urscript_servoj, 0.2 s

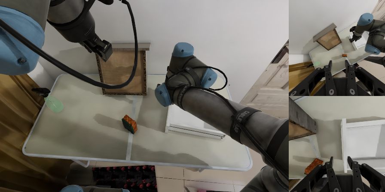R joints -53 -100 -108 -63 101 50, 466 -53 150, -8 13 -99, -22 -97 -11, 53. L joints -90 -67 -81 -100 91 32, 359 169 559, 39 0 -92, -49 -85 -21, 50. Camera 5 -1 853, 57 8 -82, 5 -100 -7
servoj([-0.9190, -1.7379, -1.8762, -1.0938, 1.7549, 0.8680]) # right
rq_move(101) # right
servoj([-1.5759, -1.1687, -1.4119, -1.7476, 1.5962, 0.5567]) # left
rq_move(110) # left

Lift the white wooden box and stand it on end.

servoj([-0.9064, -1.6941, -1.9372, -1.0343, 1.6491, 0.8266]) # right
rq_move(109) # right
rq_move(109) # left
